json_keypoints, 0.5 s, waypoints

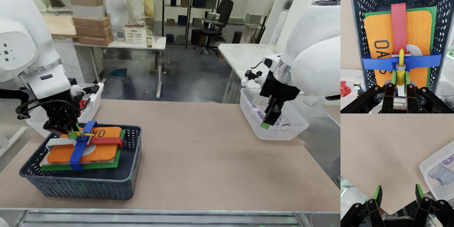R 357 -329 203, 15 -9 -98, 85 -50 17, 70. L 277 286 192, -1 -5 -100, -100 4 1, 14. Camera -82 23 555, 79 -4 -61, -1 -100 5
{"right": {"points": [338.5, -318.2, 320.9, 318.5, -306.1, 194.8, 395.1, -351.0, 210.6]}, "left": {"points": [278.1, 292.7, 312.2, 260.0, 286.9, 192.5, 293.6, 285.5, 192.2]}}

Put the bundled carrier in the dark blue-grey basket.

{"right": {"points": [338.1, -317.4, 320.9, 318.3, -305.6, 194.9, 394.7, -350.2, 210.8]}, "left": {"points": [278.7, 290.9, 237.4, 268.6, 286.3, 117.5, 288.7, 285.5, 117.5]}}
